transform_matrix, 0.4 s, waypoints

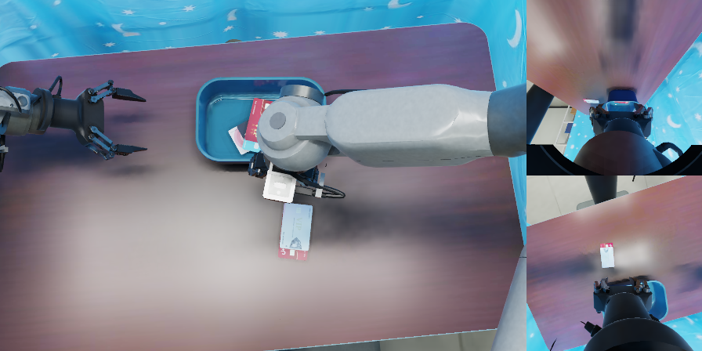R 382 -42 108, 1 1 -100, 25 97 1, 68. L 493 193 123, 0 -79 -62, 100 0 0, 89. Camera 152 7 1222, 21 -1 -98, -7 -100 0
right matrix: -0.969 0.248 0.010 0.382 0.248 0.969 0.009 -0.042 -0.008 0.012 -1.000 0.108; gripper: 0.068
left matrix: 0.005 1.000 -0.001 0.493 0.616 -0.004 -0.788 0.193 -0.788 0.003 -0.616 0.123; gripper: 0.089

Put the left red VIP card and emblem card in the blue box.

right matrix: -0.978 0.207 0.000 0.308 0.207 0.978 0.012 -0.061 0.003 0.011 -1.000 0.044; gripper: 0.069
